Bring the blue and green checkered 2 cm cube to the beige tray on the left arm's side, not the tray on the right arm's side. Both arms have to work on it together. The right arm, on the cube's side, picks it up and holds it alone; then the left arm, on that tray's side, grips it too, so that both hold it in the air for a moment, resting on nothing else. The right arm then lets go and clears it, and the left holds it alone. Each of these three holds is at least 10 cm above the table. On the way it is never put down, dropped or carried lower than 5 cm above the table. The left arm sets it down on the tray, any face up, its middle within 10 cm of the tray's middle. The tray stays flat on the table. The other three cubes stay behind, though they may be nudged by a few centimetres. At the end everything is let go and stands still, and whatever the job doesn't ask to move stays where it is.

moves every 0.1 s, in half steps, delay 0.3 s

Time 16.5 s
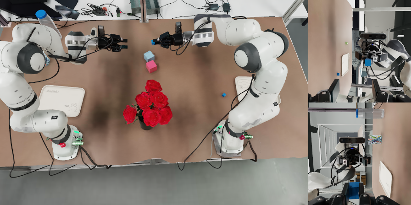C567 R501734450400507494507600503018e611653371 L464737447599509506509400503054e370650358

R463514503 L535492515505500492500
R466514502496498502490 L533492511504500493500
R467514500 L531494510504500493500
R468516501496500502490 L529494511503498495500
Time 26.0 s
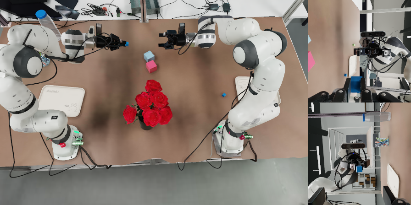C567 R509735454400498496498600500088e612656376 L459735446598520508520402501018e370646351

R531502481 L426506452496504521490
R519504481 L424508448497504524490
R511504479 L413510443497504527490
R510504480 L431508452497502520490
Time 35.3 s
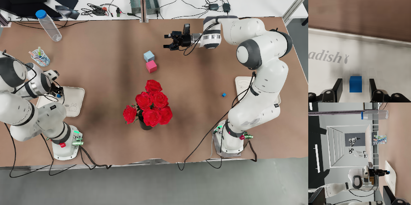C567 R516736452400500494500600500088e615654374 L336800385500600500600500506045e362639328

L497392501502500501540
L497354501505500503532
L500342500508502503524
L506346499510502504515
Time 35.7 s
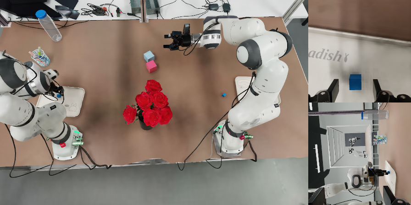C567 R516736452400500494500600500088e615654374 L336798385502600498600499506061e365638325

L510378495509502501506
L513408494507502500500
L515446495507502497500
L514474500507504497500
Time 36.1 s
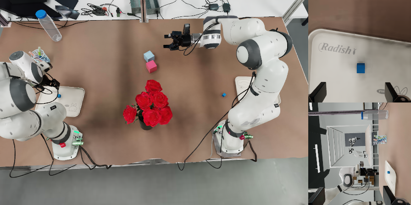C567 R516736452400500494500600500088e615654374 L335778386500600497600501507089e378639305

L515490502505504496500
L515498502505504496500
L516498501503504495500
L513498501505504496500
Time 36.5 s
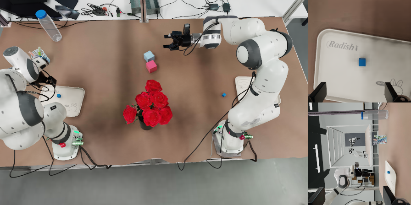C567 R516736452400500494500600500088e615654374 L334769385498600498600502508089e384642295

L513498501505504496500
L513498501505504496500
L513498501505504496500
L513498501505504496500
L513498501505504496500
L513498501505504496500
L513498501505502496500
L510500499
L506500499
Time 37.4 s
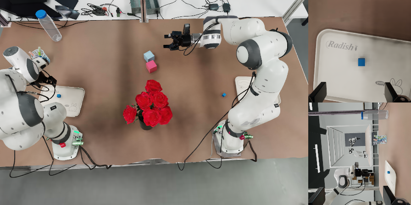C567 R516736452400500494500600500088e615654374 L335769385499600498600502507089e384642294

hold
hold
hold
hold
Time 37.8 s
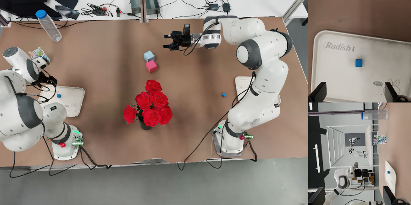C567 R516736452400500494500600500088e615654374 L336768386500600500600500506089e384643293

hold
hold
hold
hold
hold
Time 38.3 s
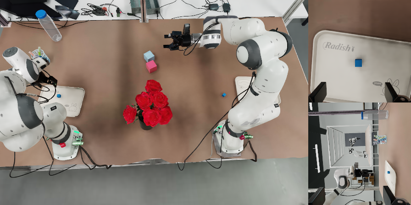C567 R516735452400500494500600500088e615654374 L336769385500600500600500506089e384643293

hold
hold
hold
hold
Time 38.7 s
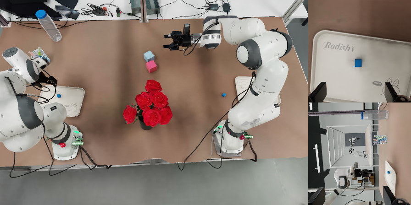C567 R516735452400500494500600500088e615654374 L336768385500600500600500506089e384643293

hold
hold
hold
hold
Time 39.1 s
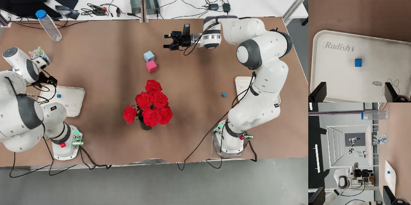C567 R516735452400500494500600500088e615654374 L336768385500600500600500506089e384643293

done
